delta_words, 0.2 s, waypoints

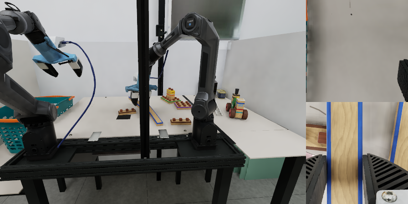R -74 252 769, -20 92 33, 91 5 41, 31. L -389 87 684, 3 74 67, 100 -3 -2, 95. Camera 318, 0 31 95, 100 0 0

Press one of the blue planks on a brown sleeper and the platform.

R left 33 up 7 near 5 tipaway 1 cw 1 close 31 L tipaway 0 open 1
